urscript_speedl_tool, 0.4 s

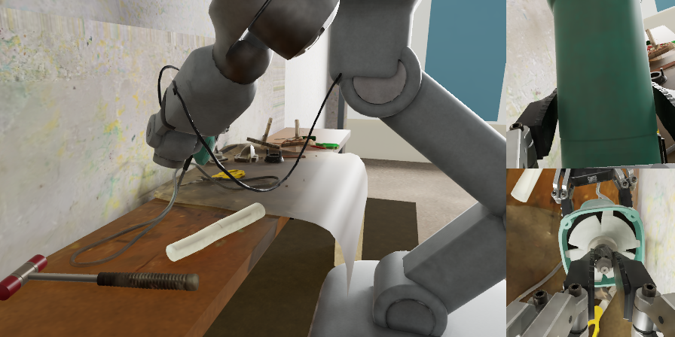R -70 30 1057, -31 80 -51, -95 -20 25, 17. L -104 124 1009, 11 4 99, 95 30 -12, 65. Camera 325, 0 25 97, 100 0 0

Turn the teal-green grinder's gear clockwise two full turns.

speedl(in_tool([0.001, 0.001, 0.000, 0.00, -0.01, 1.56]), a=5) # right
rq_move(225) # right
speedl(in_tool([0.000, 0.001, 0.000, 0.00, 0.00, 0.00]), a=5) # left
rq_move(194) # left
